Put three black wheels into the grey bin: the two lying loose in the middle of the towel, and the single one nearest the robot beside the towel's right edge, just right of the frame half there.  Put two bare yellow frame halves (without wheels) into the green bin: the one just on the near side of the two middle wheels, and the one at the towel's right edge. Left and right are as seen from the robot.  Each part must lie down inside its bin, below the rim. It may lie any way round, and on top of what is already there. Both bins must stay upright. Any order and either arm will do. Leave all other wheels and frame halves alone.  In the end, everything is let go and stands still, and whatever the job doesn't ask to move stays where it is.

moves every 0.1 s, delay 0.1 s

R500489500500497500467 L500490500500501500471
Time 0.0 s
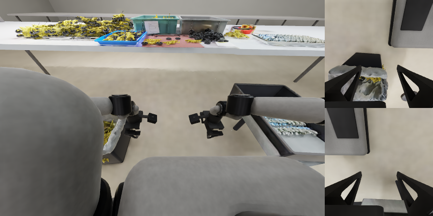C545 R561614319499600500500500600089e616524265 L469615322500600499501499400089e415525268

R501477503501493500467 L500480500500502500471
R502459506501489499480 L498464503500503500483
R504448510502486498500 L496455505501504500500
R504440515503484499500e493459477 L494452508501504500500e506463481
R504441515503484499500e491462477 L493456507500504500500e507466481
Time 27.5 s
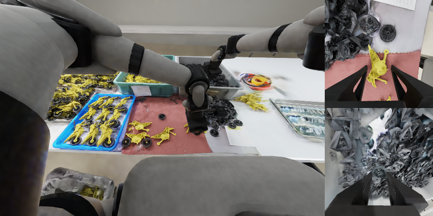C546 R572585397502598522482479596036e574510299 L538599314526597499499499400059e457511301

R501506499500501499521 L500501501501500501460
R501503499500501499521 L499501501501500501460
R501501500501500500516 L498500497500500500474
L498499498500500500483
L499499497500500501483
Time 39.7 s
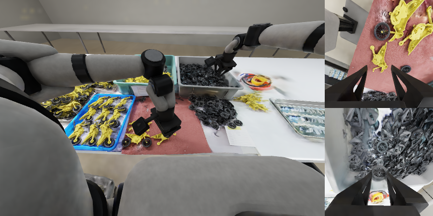C546 R583573392504597523482478596036e591510291 L502591306500600500450500587059e428524291

L500504499
L501505499
L501503498
L501501499
hold
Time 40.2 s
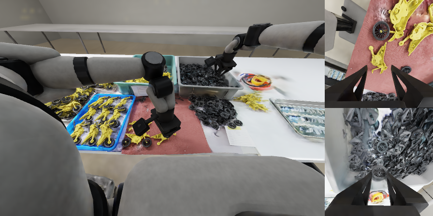C546 R583573392504597523482478596036e591510291 L502592306501600501451500587059e428525291

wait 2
L501508497
L501517495500499501500
R500511507 L501518495
R501523513 L500512500
R499531509 L500507502
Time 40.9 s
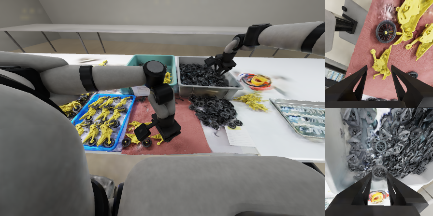C546 R584575395505597525484476596036e591512292 L502598305500600499450501587059e428529292

R496531501 L499506502
R498521499 L499504502
R499514500 L499504501
R498509500 L500502502
R498508500 Le501493499
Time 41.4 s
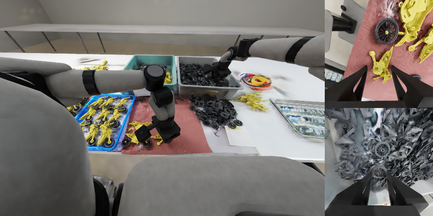C546 R584585396504597524483477596036e590516295 L502600305500600500450500587059e428531293

R499505500499500500521 L500501501501500500460e501493499
R499502500499500500521 L500500501501500500460
R499501499500500500516 L498501501501499501474
L498501501500499501483
L498500501500500501483
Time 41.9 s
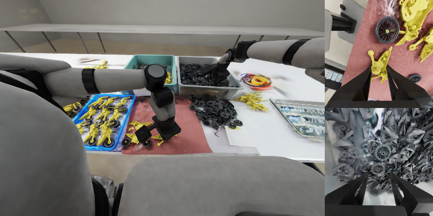C546 R583587396504597524483477596055e590517296 L503600305501600500450500587037e429529293

L498500501500500501483
hold
L498486501
L498471502
L496464512502494498490
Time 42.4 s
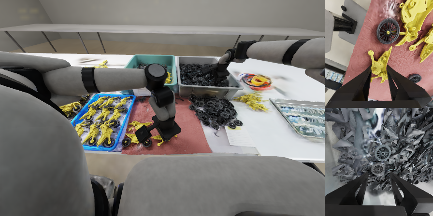C546 R583587396504597524483477596055e590517296 L503596304500600499451501587037e428527291

L493467520502488497490
L489474525501483496490
L490477529501481495490
R500485497 L489479530502479494490
R500471494 L489479529502480494490
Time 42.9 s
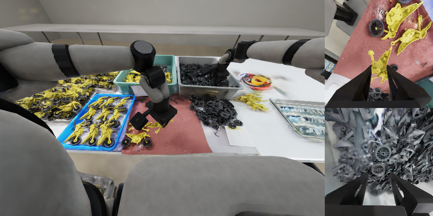C546 R583587395504597523482478596055e590516294 L498586316505600502429502570037e425518285

R497462490500499500500 L489479528501481494490
R493459488 L490479528501482495490
R494473490500499500500 L494483519501488496490
R489483486498496500500 L494481520502487496490
R482486480497494500500 L492479525502483494490
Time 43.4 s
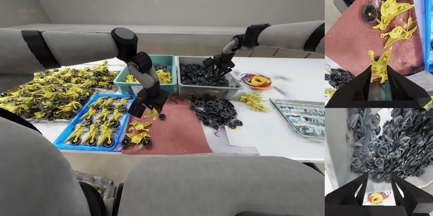C546 R580573391504597523480478595055e592509289 L493580325509599505414506551037e423514280

R477488475496493500500 L488477531503480494490
R475485477498493500500 L489478531502480494490
R477485477498493500500 L491478530502481495490
R478488475497493499500 L490478531503481496490
R478488476497493499500 L491479530503481495490
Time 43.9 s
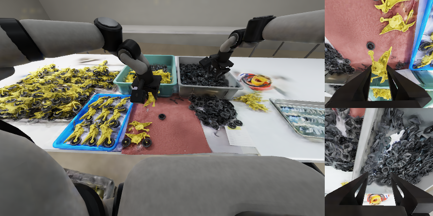C546 R569569379502598518468484593055e594504283 L488573339515598510403513520037e423511277

R477488477497493500500e504493489 L492480530503480495490
R476490477497494500500e504494490 L492482529503480496490
R476491478498494500500 L493482528503481496490
R475495477497494500500 L494483528503482495490
R475495478497493500500 L495484528503481495490
